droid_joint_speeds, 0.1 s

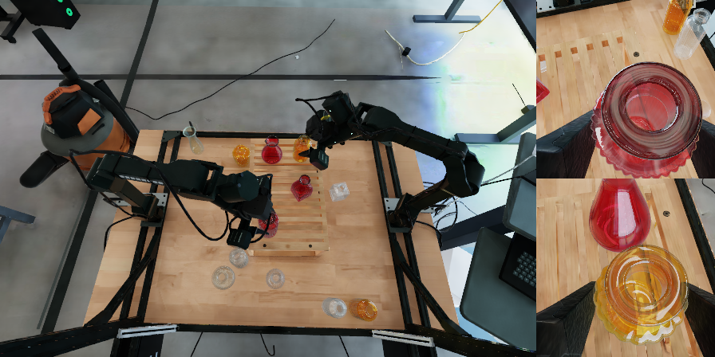R joints -30 88 83 -45 -15 -16, 173 -83 248, 11 68 -72, 99 -16 0, 58. L joints -8 94 96 -49 5 5, -88 25 284, -20 -66 -73, -96 29 0, 54. Camera -255 21 927, 42 1 -91, 2 -100 0

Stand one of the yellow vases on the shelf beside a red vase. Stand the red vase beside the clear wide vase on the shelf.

[-0.01, 0.00, -0.02, 0.03, -0.01, -0.01, 0.44, -0.08, 0.01, -0.06, 0.07, -0.24, -0.16, 0.51]
